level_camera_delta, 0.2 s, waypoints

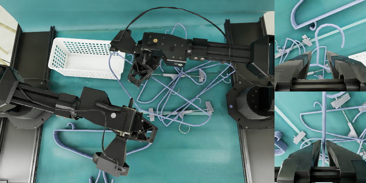R 27 617 230, 2 100 0, 59 -1 81, 3. L -30 568 40, -2 100 1, -93 -2 38, 23. Camera 799, -1 97 26, 100 1 0

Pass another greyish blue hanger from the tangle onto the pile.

R492495489500499501497 L509495508500500499501
